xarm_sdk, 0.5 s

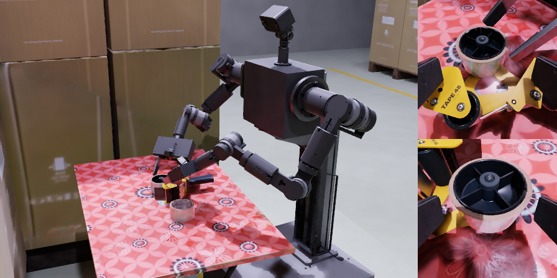R 514 -137 59, 56 52 -64, 66 -75 -2, 86. L 514 -40 88, 22 -79 -57, -95 -30 4, 86. Base. Camera 1172 1490 847, -44 -83 -34, -89 46 0
right.set_servo_cartesian([514.4, -137.0, 59.0, -178.0, -49.9, 40.1])
right.set_gripper_position(850)
left.set_servo_cartesian([513.7, -39.9, 88.5, 175.5, -54.9, -68.9])
left.set_gripper_position(850)
base.move(0.0, 0.0, 0.0)

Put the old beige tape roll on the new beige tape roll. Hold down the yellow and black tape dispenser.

right.set_servo_cartesian([514.5, -137.0, 51.5, -177.9, -49.9, 40.0])
left.set_servo_cartesian([513.8, -39.8, 88.7, 175.7, -54.9, -69.1])
base.move(-0.3, -0.1, 0.0)
